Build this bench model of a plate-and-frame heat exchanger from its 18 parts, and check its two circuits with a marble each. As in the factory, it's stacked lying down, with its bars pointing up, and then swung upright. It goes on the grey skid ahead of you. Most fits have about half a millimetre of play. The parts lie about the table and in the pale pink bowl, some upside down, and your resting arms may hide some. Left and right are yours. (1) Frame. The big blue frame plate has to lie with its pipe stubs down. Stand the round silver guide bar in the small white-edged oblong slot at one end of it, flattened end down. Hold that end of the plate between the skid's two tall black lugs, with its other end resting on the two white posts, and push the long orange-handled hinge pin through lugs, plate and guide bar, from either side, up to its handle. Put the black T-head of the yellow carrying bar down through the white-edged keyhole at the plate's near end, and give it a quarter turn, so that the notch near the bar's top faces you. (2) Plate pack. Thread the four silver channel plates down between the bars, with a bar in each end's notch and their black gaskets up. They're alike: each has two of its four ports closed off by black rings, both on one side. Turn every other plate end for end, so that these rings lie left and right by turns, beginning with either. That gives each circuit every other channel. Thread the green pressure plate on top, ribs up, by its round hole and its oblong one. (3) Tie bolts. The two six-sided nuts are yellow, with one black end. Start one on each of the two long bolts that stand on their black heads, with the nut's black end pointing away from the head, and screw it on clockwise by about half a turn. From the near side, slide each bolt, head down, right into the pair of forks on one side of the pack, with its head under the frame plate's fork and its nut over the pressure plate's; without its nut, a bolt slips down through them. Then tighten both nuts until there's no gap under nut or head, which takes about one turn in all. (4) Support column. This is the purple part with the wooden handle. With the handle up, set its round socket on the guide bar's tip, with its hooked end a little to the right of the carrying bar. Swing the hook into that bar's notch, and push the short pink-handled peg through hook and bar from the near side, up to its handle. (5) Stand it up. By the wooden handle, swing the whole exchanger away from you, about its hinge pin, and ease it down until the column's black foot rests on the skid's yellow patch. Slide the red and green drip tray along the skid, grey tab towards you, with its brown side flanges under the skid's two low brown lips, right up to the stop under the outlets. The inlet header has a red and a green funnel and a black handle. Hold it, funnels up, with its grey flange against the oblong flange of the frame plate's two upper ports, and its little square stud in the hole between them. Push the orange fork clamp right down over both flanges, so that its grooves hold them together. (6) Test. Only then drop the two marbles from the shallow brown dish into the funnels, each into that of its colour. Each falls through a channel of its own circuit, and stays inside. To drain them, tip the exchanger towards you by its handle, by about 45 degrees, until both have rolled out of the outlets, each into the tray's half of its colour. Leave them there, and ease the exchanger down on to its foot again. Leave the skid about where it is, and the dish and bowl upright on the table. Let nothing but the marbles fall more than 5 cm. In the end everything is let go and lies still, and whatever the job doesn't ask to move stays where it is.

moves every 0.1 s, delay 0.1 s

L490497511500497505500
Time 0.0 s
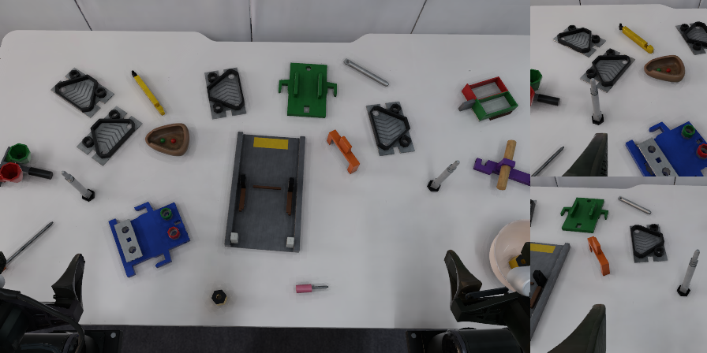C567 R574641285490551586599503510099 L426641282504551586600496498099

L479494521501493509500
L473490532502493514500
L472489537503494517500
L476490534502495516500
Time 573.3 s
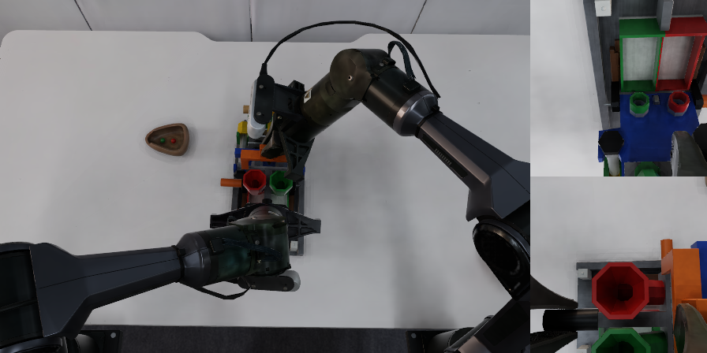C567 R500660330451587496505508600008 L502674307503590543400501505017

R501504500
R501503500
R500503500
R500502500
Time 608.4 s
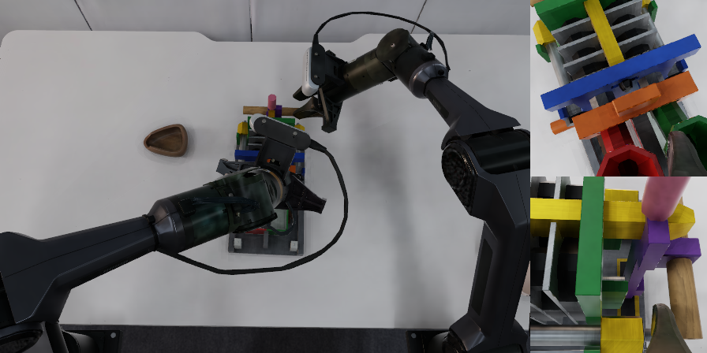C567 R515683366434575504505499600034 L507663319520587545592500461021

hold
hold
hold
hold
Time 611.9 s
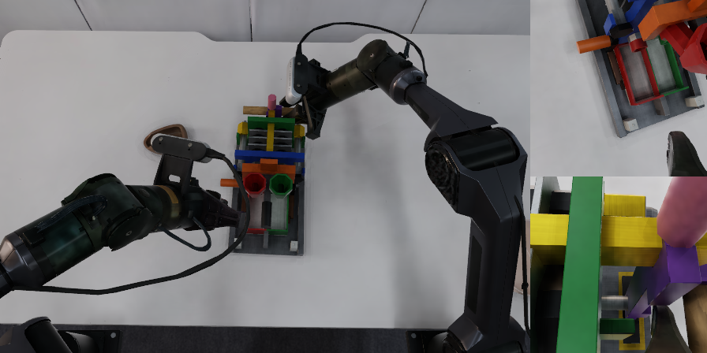C567 R509690366434575504505499600034 L481658306536587532592473470021

R500500500500499500466
R500500500500499500481
R501499499500500500485
R501500499500500500485
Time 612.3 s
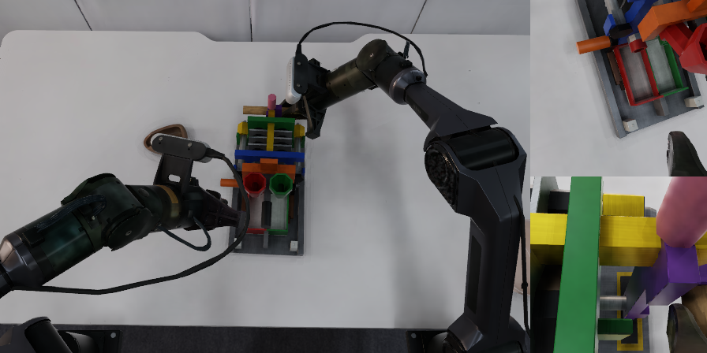C567 R509690366434575504504499600016 L481658307536587533591473470021

R501500499500500500485
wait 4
R500496497
R500493494
R500487491
R499482488499499500490
R498474482
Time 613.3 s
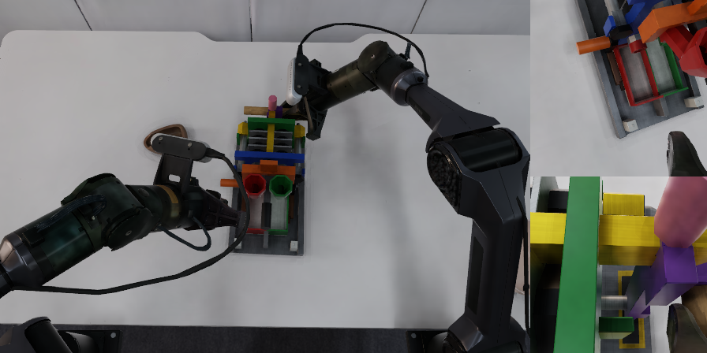C567 R509689365434575505506499600016 L481658307536587533591473470021

R497468477499499500490
R497466471
R497467468
R497472466
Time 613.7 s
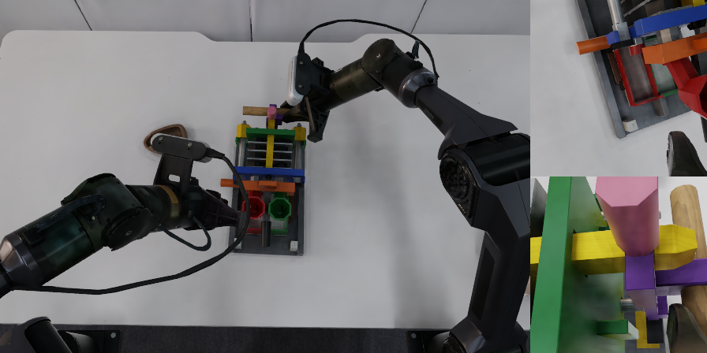C567 R509679358434575505506498600016 L481658307536587533591473470021

R497475466
R497482472
R498489480
R499493487
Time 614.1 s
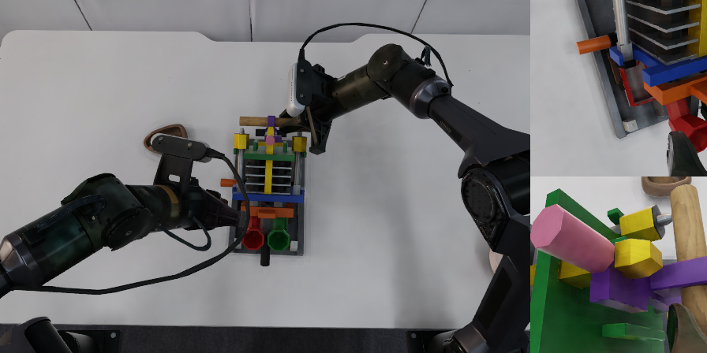C567 R508673349434575503504499600016 L481658307536587533591473470021

R499495490
R499496491
R499496492
R500497493
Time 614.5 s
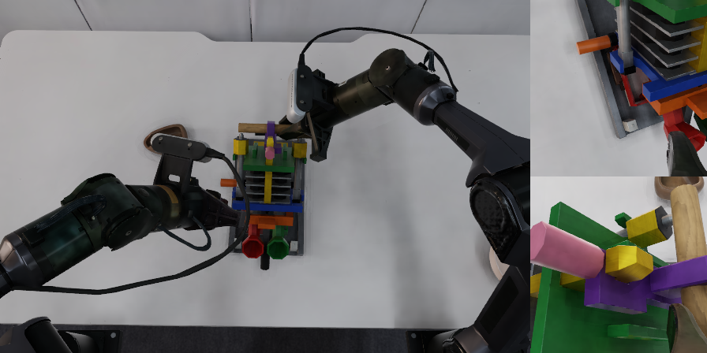C567 R508671345434575502503500600016 L481658307536587533591473470021

R500498497
hold
R500500503
R500500503
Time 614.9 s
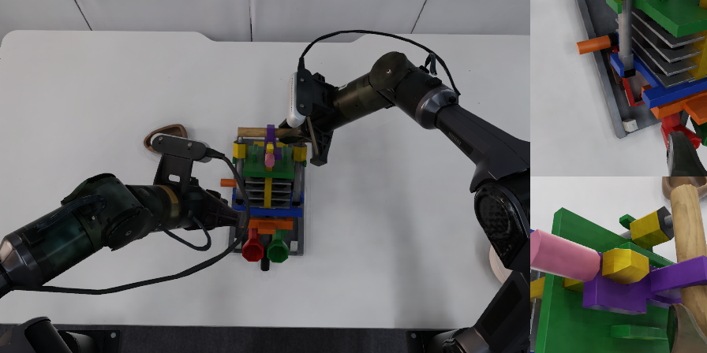C567 R508670343434575502503500600016 L481658307536587533591473470021

R500500503
R500500503
R500500503
hold
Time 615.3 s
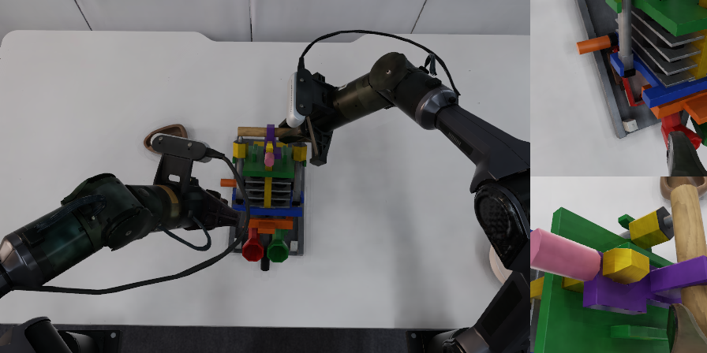C567 R508671343434575503503500600016 L481658307536587533591473470021

hold
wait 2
R501501504
R502502508499500501490
R502506517
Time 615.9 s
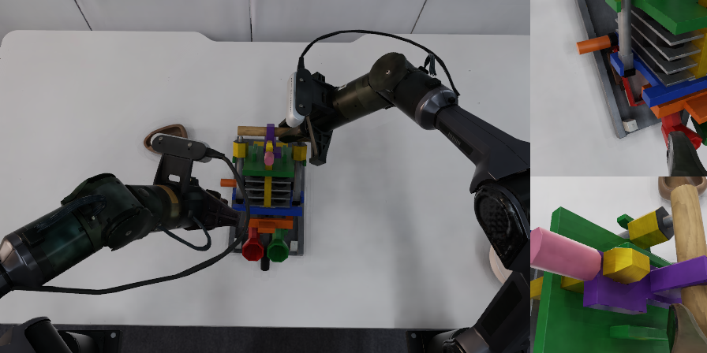C567 R508671344434575503504499600016 L481658307536587533591473470021

R502510525
R502516531
R502519532
R502523531
